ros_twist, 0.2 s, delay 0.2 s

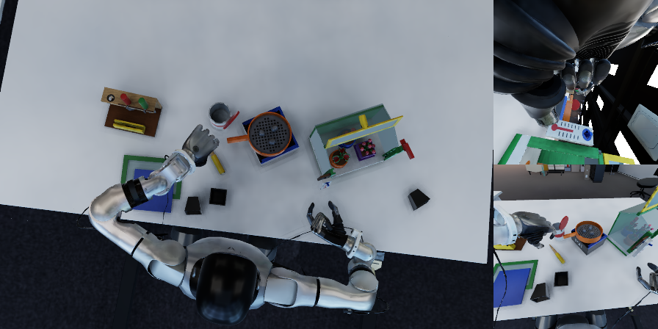R 219 -207 62, 95 29 7, 29 -96 3, 37, tips -13 -72 135, -14 -122 132, 0 -81 80, 14 -82 76, 29 -85 72. L 302 126 92, 8 9 -99, 85 -52 2, 33, tips -7 70 135, -10 116 133, -1 80 80, 14 84 74, 31 84 74. Camera 85 -33 1461, 14 3 -99, 20 -98 0

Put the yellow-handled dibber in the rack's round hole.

right_twist: {linear: {x: 0.000, y: 0.000, z: 0.000}, angular: {x: 0.00, y: 0.00, z: 0.00}}
right_gripper: {position: 0.040}
right_thumb: {thumb_x: 0.000, thumb_y: 0.000, thumb_z: 0.000}
right_index: {index_x: 0.000, index_y: 0.000, index_z: 0.000}
right_middle: {middle_x: 0.000, middle_y: 0.000, middle_z: 0.000}
right_ring: {ring_x: 0.000, ring_y: 0.000, ring_z: 0.000}
right_little: {little_x: 0.000, little_y: 0.000, little_z: 0.000}
left_twist: {linear: {x: -0.038, y: -0.057, z: -0.063}, angular: {x: -0.04, y: 0.03, z: -0.40}}
left_gripper: {position: 0.039}
left_thumb: {thumb_x: 0.000, thumb_y: 0.000, thumb_z: 0.000}
left_index: {index_x: 0.000, index_y: 0.000, index_z: 0.000}
left_middle: {middle_x: 0.000, middle_y: 0.000, middle_z: 0.000}
left_ring: {ring_x: 0.000, ring_y: 0.000, ring_z: 0.000}
left_little: {little_x: 0.000, little_y: 0.000, little_z: 0.000}
